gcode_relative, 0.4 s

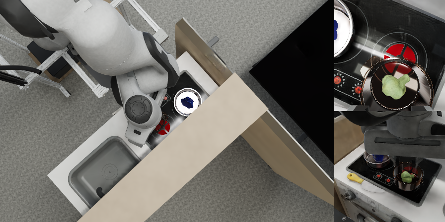R 353 -38 89, 7 1 -100, 41 -91 2, 34. Camera 418 -10 1217, -4 2 -100, 67 74 -1

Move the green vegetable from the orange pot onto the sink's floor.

G91 G1 X3.6 Y4.1 Z-9.0 A-0.6 B-0.4 C7.0 S35.0
